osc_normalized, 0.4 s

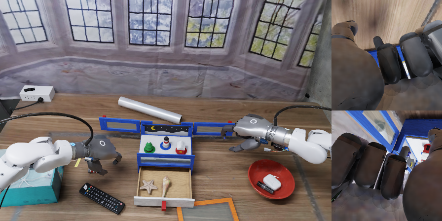R 606 -216 152, 23 34 -91, -80 -47 -37, 34, tips -50 -139 237, -46 -183 236, -17 -140 136, 2 -141 135, 18 -144 125. L 553 210 68, 20 9 -98, 80 -59 11, 32, tips -60 144 228, -60 186 228, -28 144 137, -6 148 132, 11 151 128. Camera -40 31 918, 72 -2 -69, 0 -100 3

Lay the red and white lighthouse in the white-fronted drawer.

[0.000, 0.000, 0.000, 0.000, 0.000, 0.000, 0.23, 0.000, 0.000, 0.000, 0.000, 0.000, 0.000, 0.000, 0.000, 0.000, 0.000, 0.000, 0.000, 0.000, 0.000, 0.000, 0.078, 0.184, -0.035, -0.096, 0.119, 0.372, 0.36, 0.000, 0.000, 0.000, 0.000, 0.000, 0.000, 0.000, 0.000, 0.000, 0.000, 0.000, 0.000, 0.000, 0.000, 0.000]
